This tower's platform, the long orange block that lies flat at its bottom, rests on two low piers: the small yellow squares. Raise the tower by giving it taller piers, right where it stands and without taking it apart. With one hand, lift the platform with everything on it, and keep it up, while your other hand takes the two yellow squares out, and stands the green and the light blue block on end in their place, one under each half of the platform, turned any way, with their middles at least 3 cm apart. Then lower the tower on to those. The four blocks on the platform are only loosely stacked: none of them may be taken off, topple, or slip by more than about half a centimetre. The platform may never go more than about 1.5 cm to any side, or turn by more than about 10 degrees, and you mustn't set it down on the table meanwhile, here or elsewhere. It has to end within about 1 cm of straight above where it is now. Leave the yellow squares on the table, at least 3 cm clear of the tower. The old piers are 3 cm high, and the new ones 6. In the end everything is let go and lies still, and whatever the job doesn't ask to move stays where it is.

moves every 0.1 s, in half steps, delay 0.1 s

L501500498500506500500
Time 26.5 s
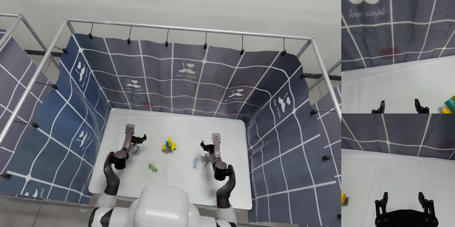C561 R567784355497560580600500504071e576773228 L457782367525557578596496473071e418774246

L502500496499510502500
L499502493500520504500
L502502490500530506500
L495504485498536510500e395442519
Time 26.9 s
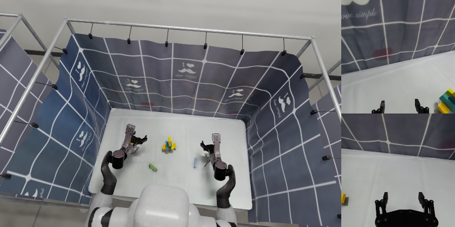C561 R567784355497560580600500504071e576773228 L459782365534558575592496462071e410771247

L498500484499538508500e393432523
L498502480500538511471
L502504475500538511471
L505506472499540508481
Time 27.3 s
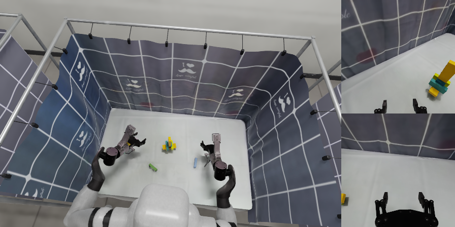C561 R567784355497560580600500504071e576773228 L460782361550560563578500438054e392759251

L504508469499540508500
L503512471498538510500
L506514470499538508500
L506518470499538508500
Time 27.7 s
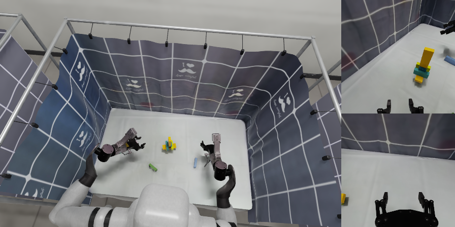C561 R567784355497560580600500504071e576773228 L463783354563563545556503417042e382747256

L504522469499538508500
L505522472499538508500
L505526472499538508500
L508528471500538506500
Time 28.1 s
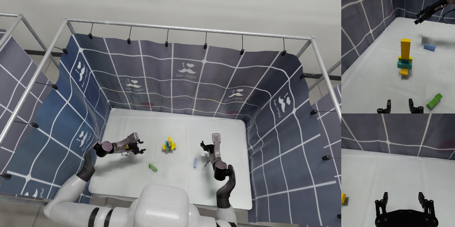C561 R567784355497560580600500504071e576773228 L464788347570567525530504405042e379742261

L508530471500538506500
L510534471500538506500
L511536472500538506500
L512534470500538506500
